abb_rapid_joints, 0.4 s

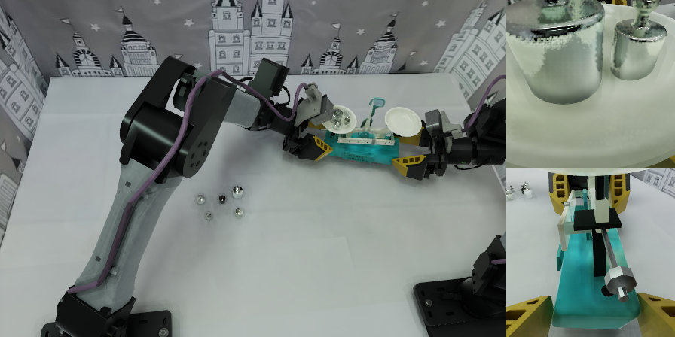R joints -22 117 51 -37 -72 -106, 305 -263 44, 29 91 -30, 95 -30 3, 56. L joints -36 141 91 5 64 42, 346 -120 43, -27 -91 -31, -96 29 -1, 57. Camera -79 124 653, 51 -11 -85, -11 -99 6
T_ROB_R: MoveAbsJ [-22.1,117.0,50.8,-37.2,-72.1,-105.6], vmax, fine, tool0;
T_ROB_R: g_MoveTo 56.3;
T_ROB_L: MoveAbsJ [-35.7,141.1,90.9,5.3,64.0,42.4], vmax, fine, tool0;
T_ROB_L: g_MoveTo 56.5;

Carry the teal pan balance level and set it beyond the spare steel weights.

T_ROB_R: MoveAbsJ [-20.9,113.3,50.5,-37.5,-72.7,-102.5], vmax, fine, tool0;
T_ROB_R: g_MoveTo 42.8;
T_ROB_L: MoveAbsJ [-35.1,137.8,90.1,3.0,64.2,42.6], vmax, fine, tool0;
T_ROB_L: g_MoveTo 43.3;
